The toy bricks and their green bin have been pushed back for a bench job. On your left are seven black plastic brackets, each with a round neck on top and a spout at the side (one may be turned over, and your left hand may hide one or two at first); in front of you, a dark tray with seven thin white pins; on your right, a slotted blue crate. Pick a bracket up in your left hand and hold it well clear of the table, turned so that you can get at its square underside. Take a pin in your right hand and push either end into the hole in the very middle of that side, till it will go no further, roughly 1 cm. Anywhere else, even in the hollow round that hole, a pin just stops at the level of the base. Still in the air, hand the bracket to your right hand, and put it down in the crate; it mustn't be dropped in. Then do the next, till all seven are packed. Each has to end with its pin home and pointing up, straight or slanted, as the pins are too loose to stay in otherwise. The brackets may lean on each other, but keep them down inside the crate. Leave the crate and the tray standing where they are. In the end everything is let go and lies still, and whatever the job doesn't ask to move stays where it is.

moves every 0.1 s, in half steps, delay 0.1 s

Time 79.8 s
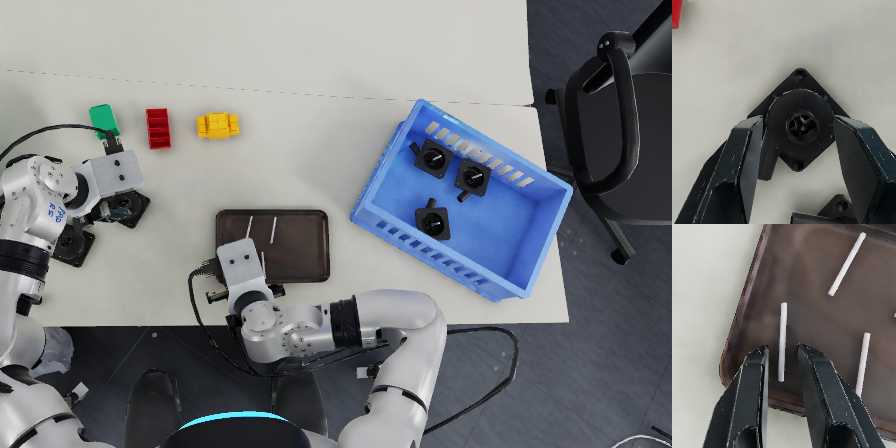C574 R502717271478579557594501535016e558671250 L462712294539591513535499406039e444662244

R504506498 L498508496
R504508498 L498508496
R504508498 L498506496
R504506498 L498506496
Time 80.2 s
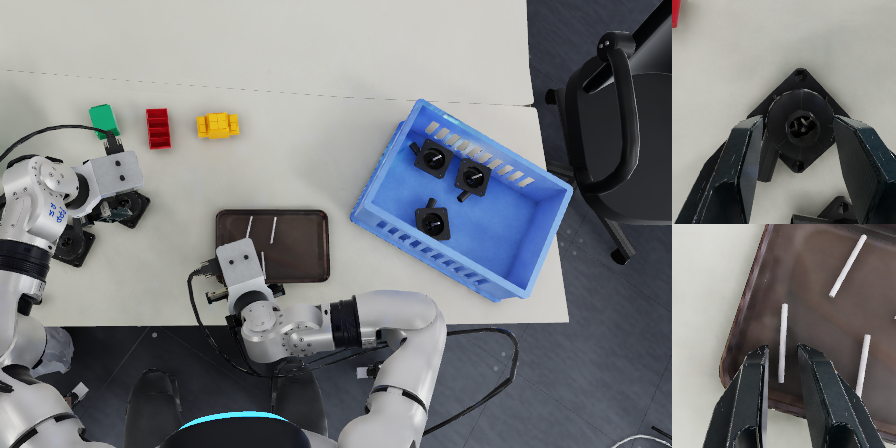C574 R502717272478579557594501535016e558672250 L462712294539591513535498406039e444662244

R504506498 L498506496
R504506498 L498504496
R504506498
R504506498
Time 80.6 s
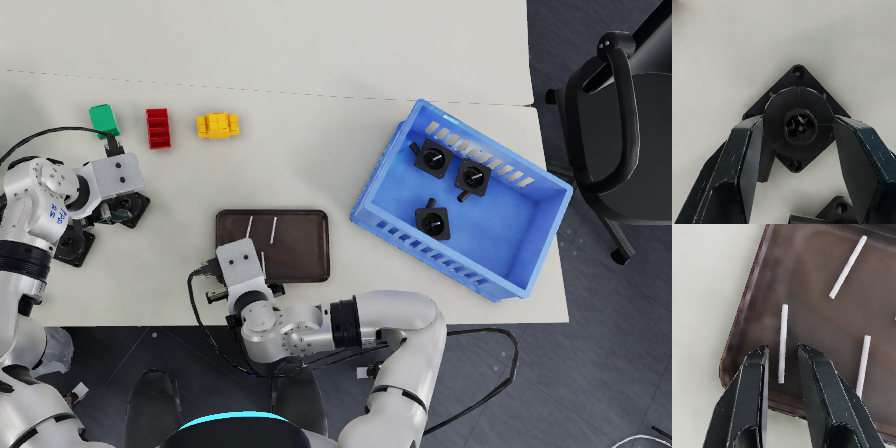C574 R502717272478579557593501536016e558672250 L462713294539591512535498406039e444662244

R504506498
R504506498
R504506498
R504506498
R504506498
R504506498498500498485 L500500500500498500461
R504504498498500498485 L500500500500498500460
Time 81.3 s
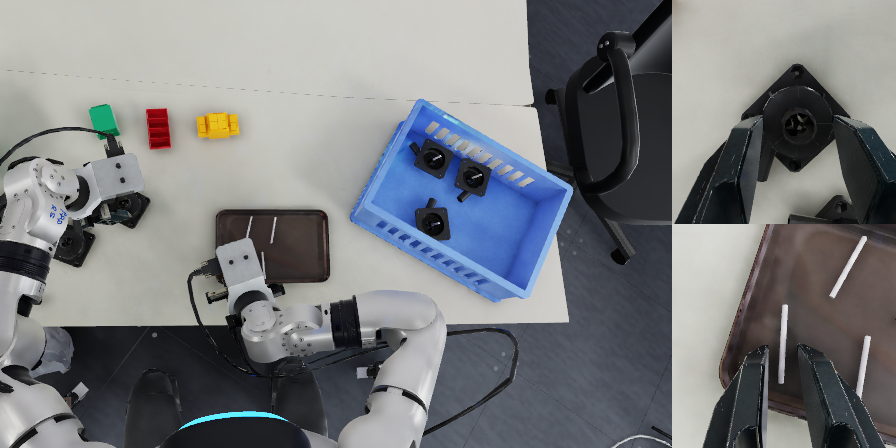C574 R503717272479579558594500535005e558672250 L462713293539591513535498406025e444662243

R498506494 L502500500500500500475
R498504494 L502500500500500500483
R498504494 L500500500500500500483
R498504494 L502500500500500498483
R498506494
R496504494 L500500502
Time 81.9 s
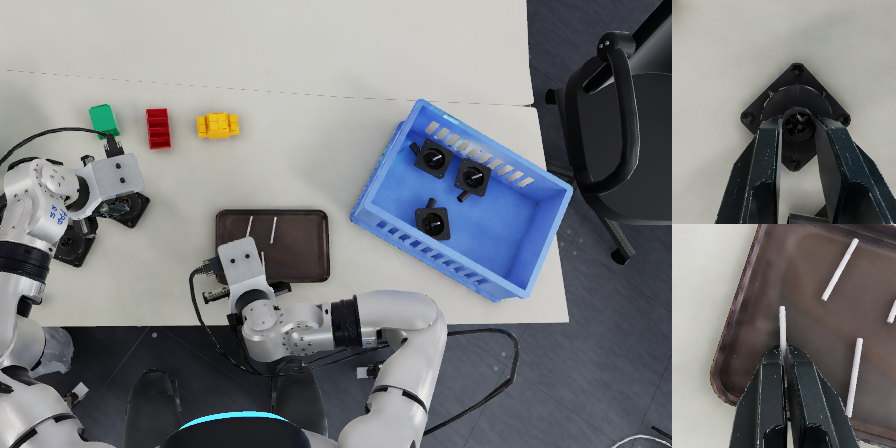C574 R503717272479579558594499535001e558671250 L462713293538591513535498406018e443662243

R496500500
R496494504
R496484506 L500480500
R496472506e502496500 L500460500
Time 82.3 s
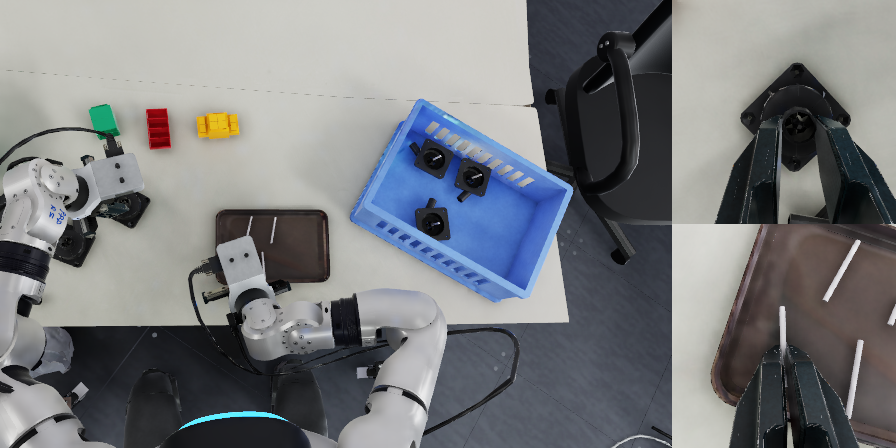C574 R503717272479580556593499536001e558671250 L461713293538591513536498407018e443662243

R499452518514490499500e512486501 L512440495495494480490
R502434528530478496500 L527430489488488457490
R514426537553464489500 L537432486485482441490
R518422539567454486500 L541436486484480435490
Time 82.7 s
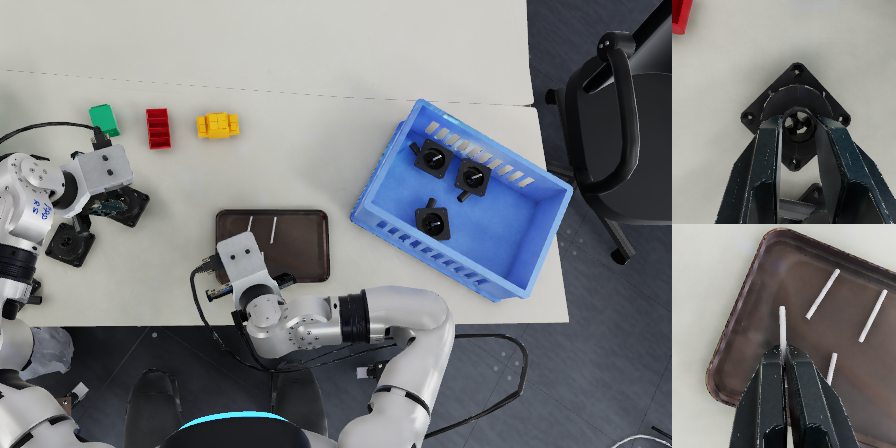C574 R505709276476573564589489545001e562667250 L464703292553584511541486410018e441660242

R524426531571448480500 L543444482482480433490
R522424527573448476500 L543446482482480431490
R521424523576450472500 L543444484482482431490
R517422519576452470500 L543440486484482431490
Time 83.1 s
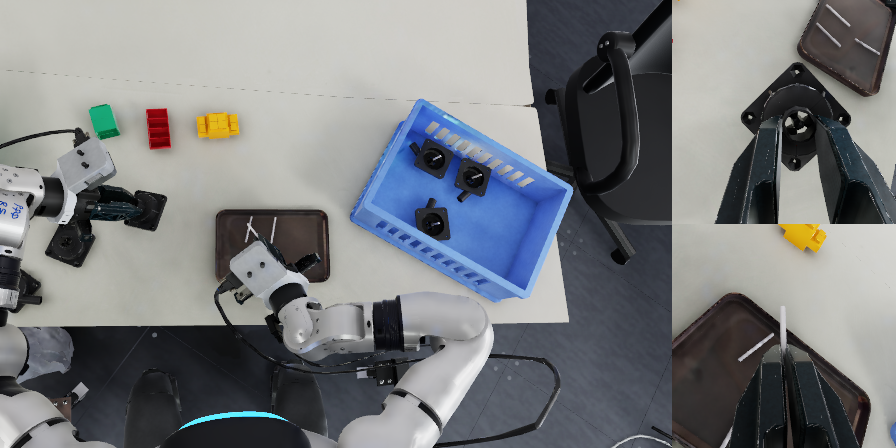C574 R512698282464547581569455557001e570659247 L471695288580558511541458419018e439662239

R511422515576454466500 L541442488484484431490
R507422512576456464500 L541442488482484431490
R500424508576460462500 L539442492482486431490
R498426506576464460500 L536442494482486431490
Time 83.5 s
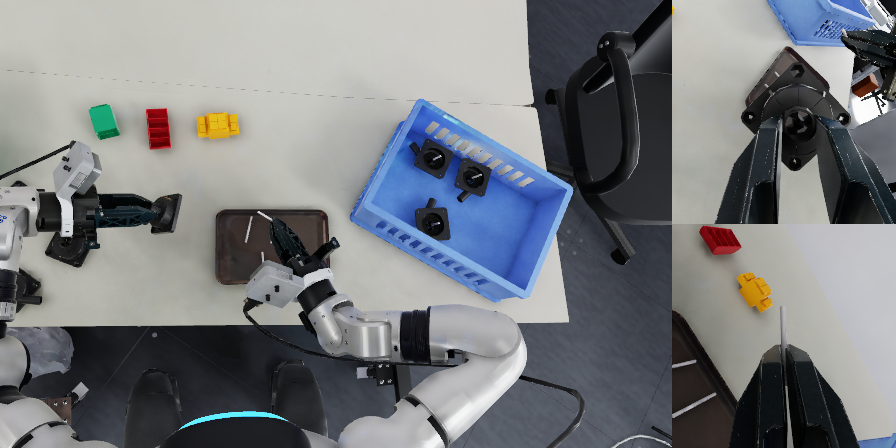C574 R516686285450519585541419542001e576652243 L477688286596525515528434430018e439667236

R492430502576468458500e511484485 L534442496482488431490
R490434501577472456500e509488486 L532442496482488431490
R484436501579474456500 L530444496482490431490
R482438501583476457500 L526444495484490431490
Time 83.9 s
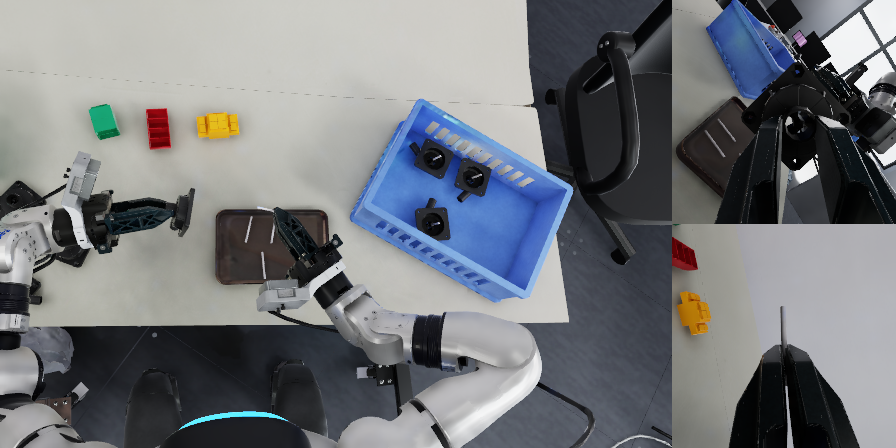C574 R514676286438498578512401507001e577649241 L483681285597488523504418442018e441674233

R478446497583482457500 L522442497484490431490
R474452495583486457500 L520444497484490431490
R468456492583490457500 L516450497487492441490
R466460492584492459500 L510458499491494453490
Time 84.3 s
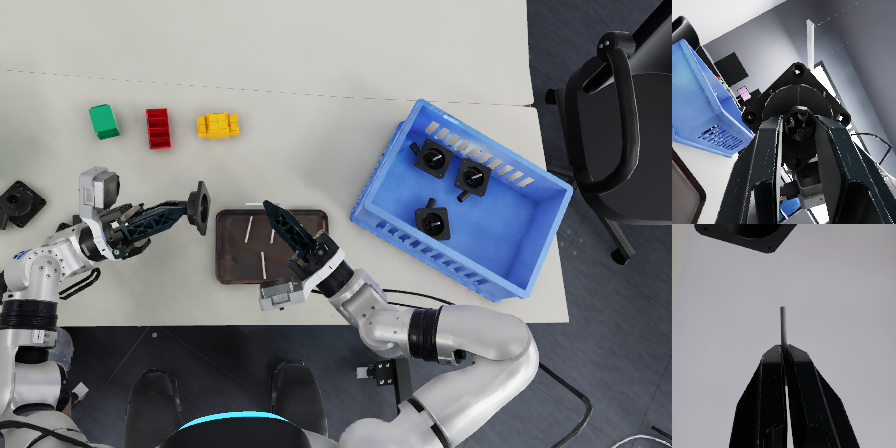C574 R510668286427481566487409460001e575648244 L488674284583456533474416452018e445682229

R467470490574496466500 L504470498496496470490
R469478490564500472500e477516525 L502478498497498480490
R470490494541500482500e477520521 L502486498499500490490
R466496496527500491500 L502490496500500494490
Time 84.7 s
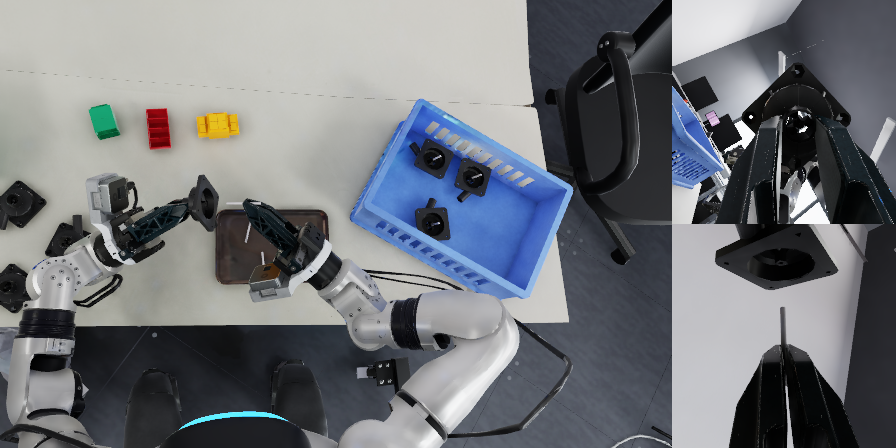C574 R505665285422474557474431433001e571650248 L489671285577447536466418454018e448685227

R476496499514500497500 L502492496
R492494500508500498500 L500492496
R500492502 L500494496
R498492500 L500494496
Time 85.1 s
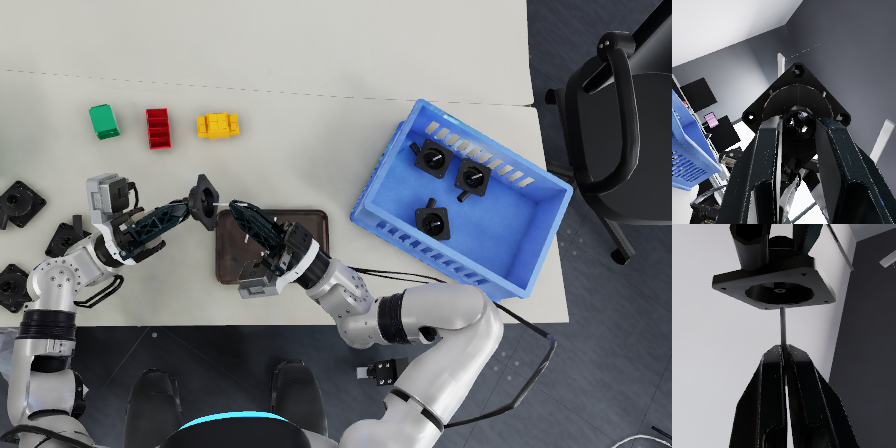C574 R502666285422472556471437428001e568652251 L489671285576447537465418454018e448685227

R496492498 L500494496
R496492498 L500496498
R498494498
R498496500
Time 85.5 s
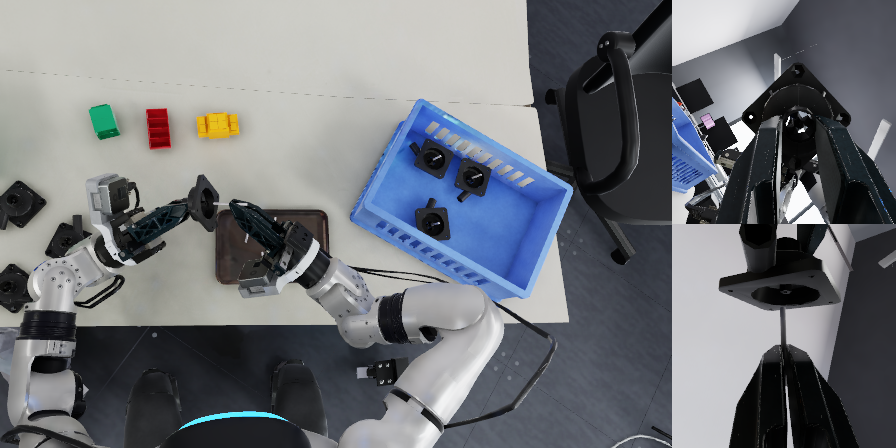C574 R501666284422472555472437428001e568652251 L489670284576445536464419454018e448685227

hold
hold
hold
hold
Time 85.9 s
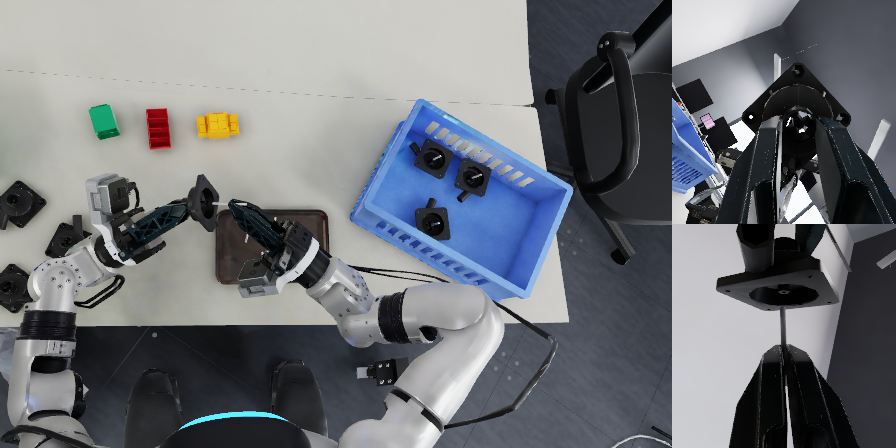C574 R501665284421472555472437427001e568652251 L489670284576445536464419453018e448685227

hold
R498500500
R496502500
R492504502
R488506501
R492504502
hold
